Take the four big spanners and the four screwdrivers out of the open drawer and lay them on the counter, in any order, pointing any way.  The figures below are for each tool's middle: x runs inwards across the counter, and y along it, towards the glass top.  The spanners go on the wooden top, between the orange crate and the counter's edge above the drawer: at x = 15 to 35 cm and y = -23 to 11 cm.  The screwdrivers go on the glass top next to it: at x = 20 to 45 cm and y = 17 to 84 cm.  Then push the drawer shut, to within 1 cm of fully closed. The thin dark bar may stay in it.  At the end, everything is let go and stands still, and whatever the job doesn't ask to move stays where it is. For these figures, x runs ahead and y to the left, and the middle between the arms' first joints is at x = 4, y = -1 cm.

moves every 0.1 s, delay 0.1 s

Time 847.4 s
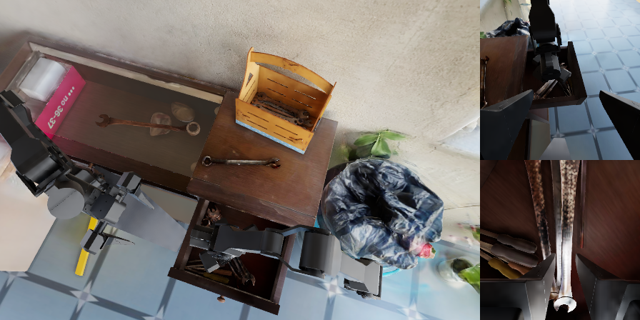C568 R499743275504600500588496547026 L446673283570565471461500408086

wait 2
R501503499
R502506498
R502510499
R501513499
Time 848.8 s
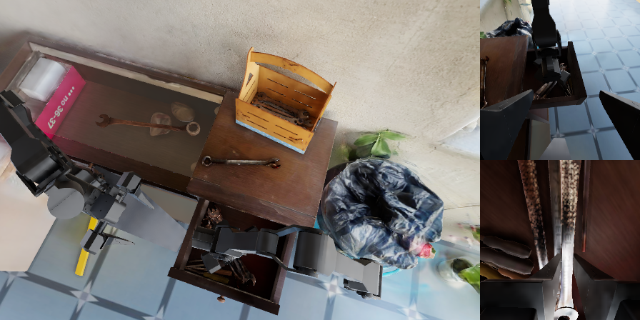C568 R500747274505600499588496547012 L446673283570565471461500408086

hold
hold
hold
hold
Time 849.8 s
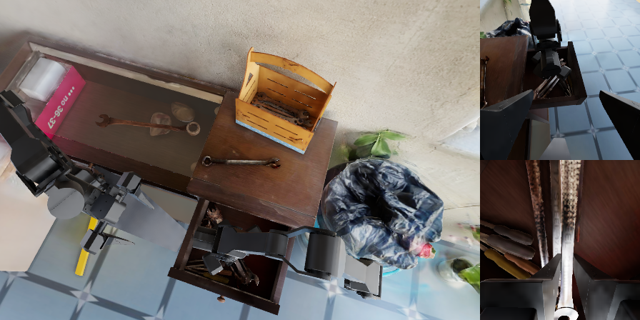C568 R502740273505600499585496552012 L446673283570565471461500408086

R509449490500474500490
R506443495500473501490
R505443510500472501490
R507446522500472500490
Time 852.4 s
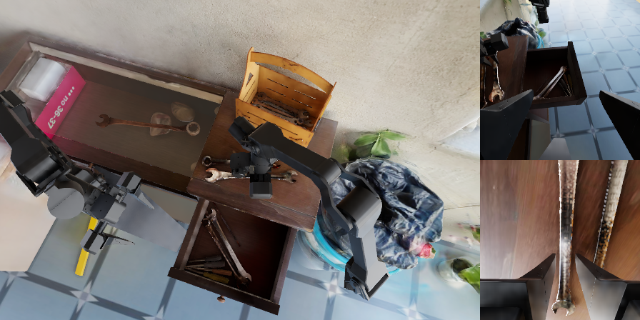C568 R518712328501600499501501600025 L446673283570565471461500408086

R483479470500507500500
R472485452500519500500
R466493441500530499500
R463502435500539499500
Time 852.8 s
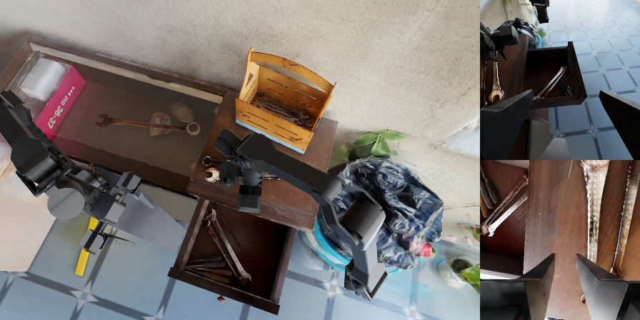C568 R512705317502600499512501599026 L446673283570565471461500408086

R462504436501541500500
R465515440500539500500
R467524445500537500500
R475538457500528499500
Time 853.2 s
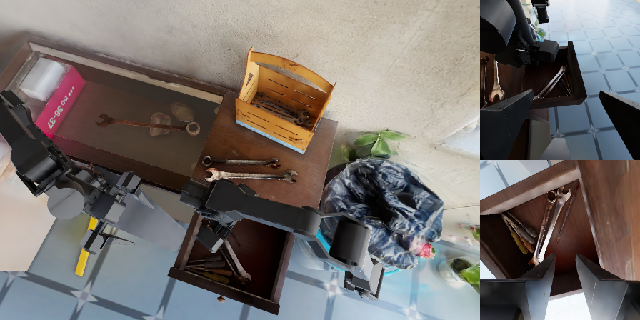C568 R495709289504600499567498574026 L446673283570565471461500408086

R481547467500520499500
R490554481500511500500
R495556489500506500500
R499550496
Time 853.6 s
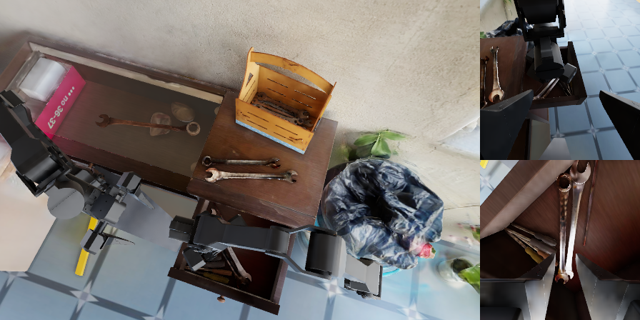C568 R489728277505600499584497555026 L446673283570565471461500408086

R500543499
R500528500
R501517500
R500507500
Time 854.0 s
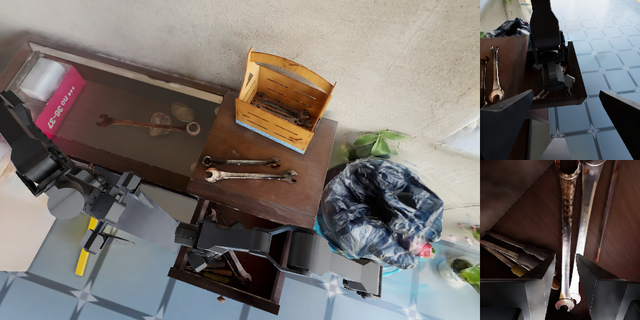C568 R489742276505600499584497554026 L446673283570565471461500408086

R501503500
hold
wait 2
R500503502
R500507502
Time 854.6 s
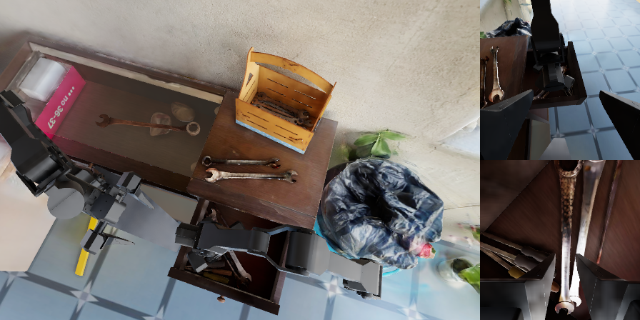C568 R489744276505600499584496554026 L446673283570565471461500408086

R500511502
R500513501501500500500
R500509501
R501504500
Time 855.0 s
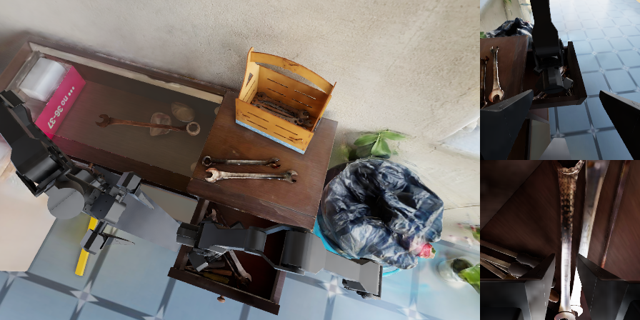C568 R489748277505600499584496553026 L446673283570565471461500408086

R501501500500500500474
R501501500500500500474
R501501500500500500488
R500501500500500500490
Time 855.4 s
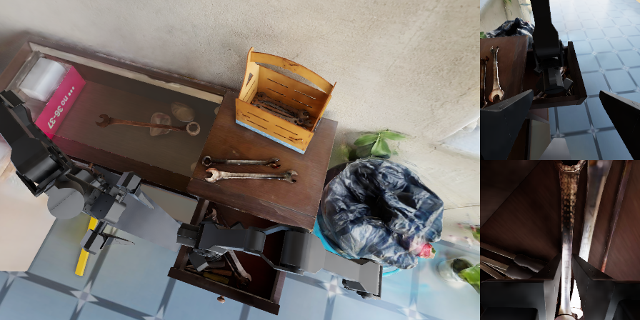C568 R489748277505600500584496553011 L446673283570565471461500408086

R501500500500501500490
R500500500500500500490
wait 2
R500496500
R501493501
R504482501
R506471502
R512462497500493501490
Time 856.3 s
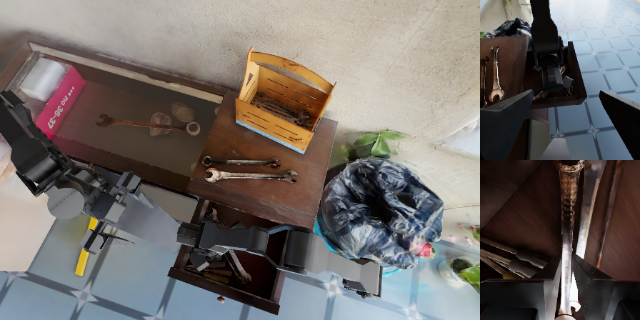C568 R490744277505600500585496553011 L446673283570565471461500408086

R516458492500487501490
R517452494500480500490
R514446498500476500490
R513443512500472500490
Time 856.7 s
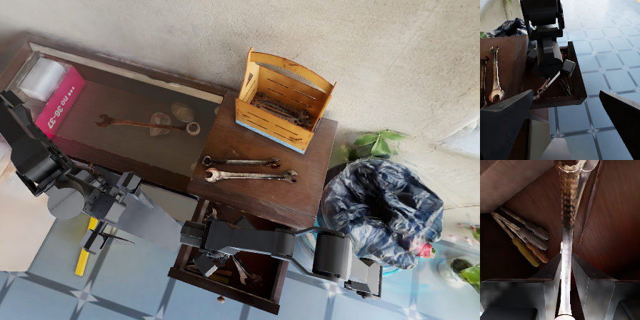C568 R495726275504600500572497569011 L446673283570565471461500408086

R513443524500471500490
R520458541500471501490
R526471551500472501490
R534488558500473500490
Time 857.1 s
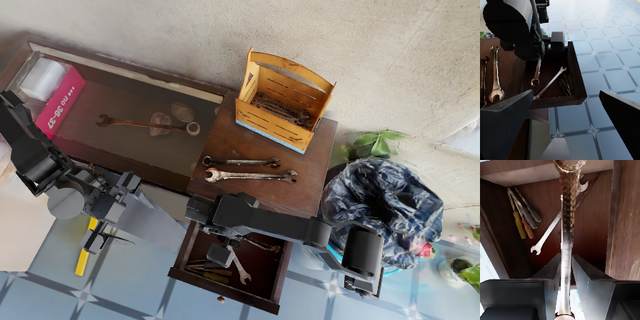C568 R502707287503600499540499592011 L446673283570565471461500408086

R537496559500474500490
R532506554500479500490
R524511552500483500490
R513516536500491500490
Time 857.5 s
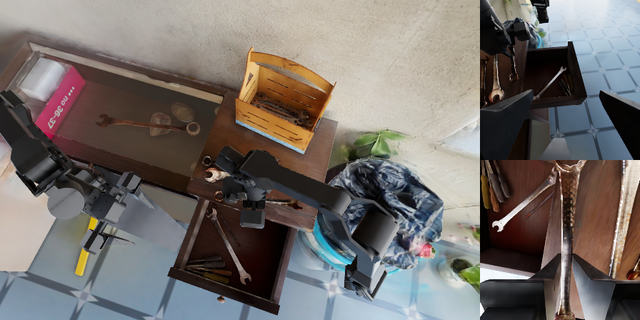C568 R515707310503600499508501600011 L446673283570565471461500408086

R505518522500496500490
R500514508
R500509503
R500503501
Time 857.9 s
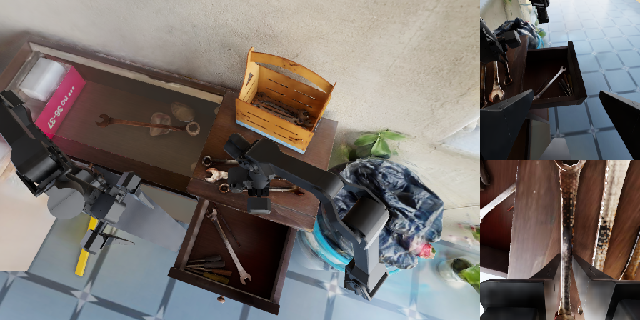C568 R517713318502600498502502600011 L446673283570565471461500408086

hold
hold
hold
R500499500500500500516
R500499500500500500516
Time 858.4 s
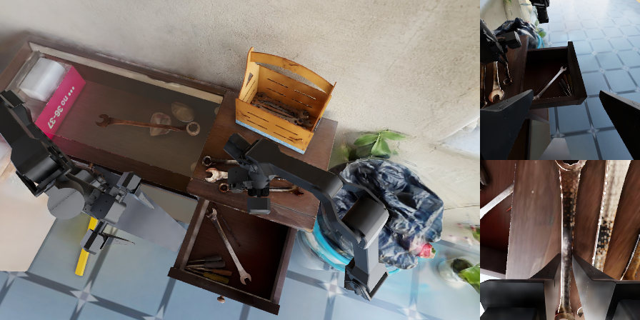C568 R517713318502600498502501600011 L446673283570565471461500408086

R499494499501500501515
R498490497
R492482484500504500500
R486478472500508500500
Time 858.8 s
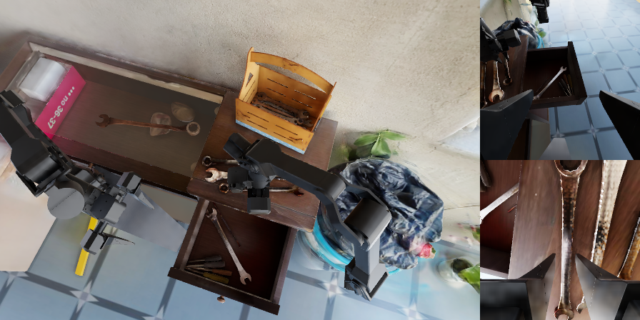C568 R516711317501600499503501600025 L446673283570565471461500408086

R479484460500523500500
R476491455500535500500
R474502451500544500500
R473507451500547500500
